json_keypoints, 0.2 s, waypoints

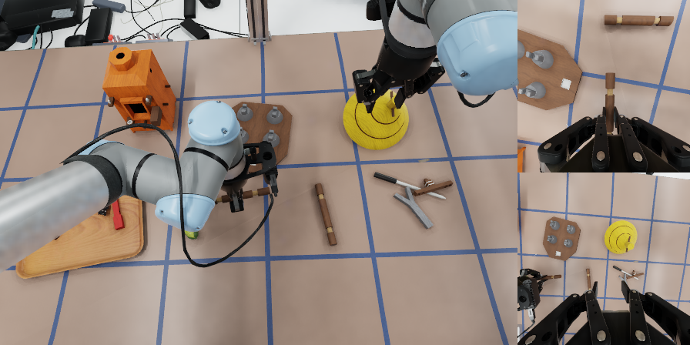R 528 -229 294, 5 -4 -100, 8 -100 4, 50. L 448 63 69, 0 0 -100, -99 -15 0, 18. Camera 166 -19 798, 42 4 -91, -3 -100 -5
{"right": {"points": [521.9, -224.5, 413.3, 524.8, -194.0, 292.1, 530.5, -264.0, 295.0]}, "left": {"points": [448.6, 63.3, 189.0, 429.9, 60.4, 69.0, 467.1, 66.1, 69.0]}}

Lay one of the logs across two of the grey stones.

{"right": {"points": [511.1, -216.8, 394.3, 514.2, -186.2, 273.2, 520.0, -256.1, 276.0]}, "left": {"points": [469.5, 71.7, 191.8, 459.7, 69.9, 71.8, 479.5, 72.9, 71.8]}}
